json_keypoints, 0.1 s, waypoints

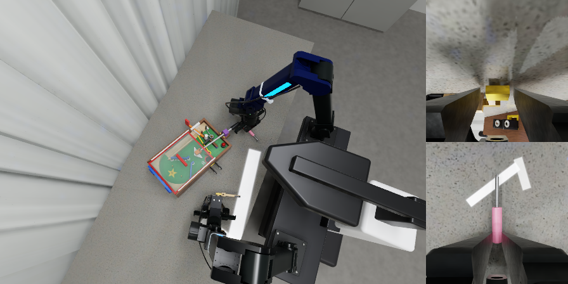R 271 -189 20, -15 9 -99, 49 87 1, 13. L 286 191 15, 17 -62 -77, 96 27 0, 40. Camera 303 190 962, 11 -26 -96, -92 -39 0
{"right": {"points": [288.9, -199.6, 138.3, 263.5, -203.0, 20.0, 279.4, -174.7, 20.2]}, "left": {"points": [265.7, 265.3, 106.6, 315.4, 199.3, 14.6, 257.3, 183.0, 14.7]}}

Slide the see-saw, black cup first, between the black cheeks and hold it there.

{"right": {"points": [289.8, -199.7, 138.0, 267.1, -197.7, 19.8, 276.8, -180.2, 19.9]}, "left": {"points": [266.6, 265.5, 106.5, 297.1, 194.9, 13.9, 277.9, 189.5, 13.8]}}
